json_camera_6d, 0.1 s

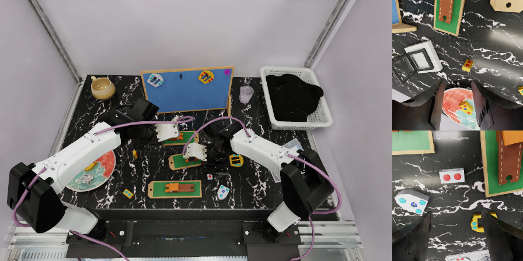R 84 140 880, -27 52 81, -1 -84 54, 65. L -187 33 836, 16 15 98, 22 96 -18, 35. Camera 889, 2 -54 -84
{"right": {"position": [0.084, 0.140, 0.880], "rotation": [-0.964, -0.137, -0.229, -0.009, -0.841, 0.540], "gripper": 0.065}, "left": {"position": [-0.187, 0.033, 0.836], "rotation": [0.963, -0.242, -0.120, 0.218, 0.959, -0.183], "gripper": 0.035}}

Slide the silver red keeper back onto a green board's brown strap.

{"right": {"position": [0.062, 0.150, 0.898], "rotation": [-0.958, -0.110, -0.266, -0.045, -0.854, 0.518], "gripper": 0.065}, "left": {"position": [-0.188, 0.035, 0.836], "rotation": [0.965, -0.236, -0.118, 0.212, 0.960, -0.185], "gripper": 0.036}}
